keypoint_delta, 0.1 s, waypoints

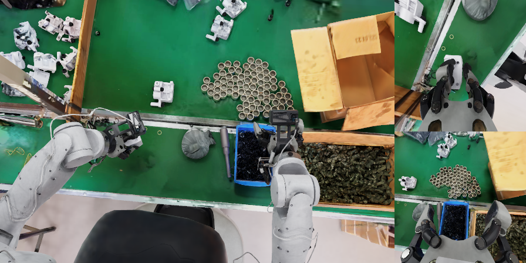R 229 950 205, -1 58 82, 100 0 1, 120. L -205 1057 157, 45 88 14, 42 -6 -91, 16. Camera 1173, 0 98 18, 100 0 0

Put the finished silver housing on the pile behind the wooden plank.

L488495520494495548502492515
